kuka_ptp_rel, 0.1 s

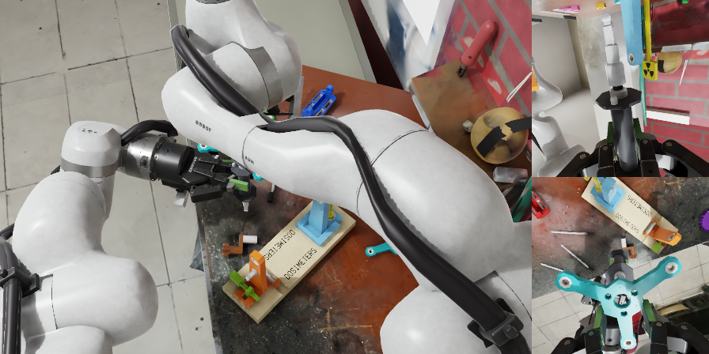R joints 9 12 11 -96 -2 107 127, 587 -28 335, -1 0 -100, -96 27 1, 47. L joints 3 56 -7 -73 -67 71 -48, 581 -46 219, -50 -87 0, 87 -50 -1, 23. Camera 2 62 1208, 50 -13 -86, -25 -97 0

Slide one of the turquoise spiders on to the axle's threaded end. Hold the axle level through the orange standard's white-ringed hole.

R: PTP_REL {A1 -0.15, A2 0.01, A3 0.11, A4 -0.25, A5 0.02, A6 0.31, A7 -0.10}
R: GRIP(6.7)
L: GRIP(0.2)
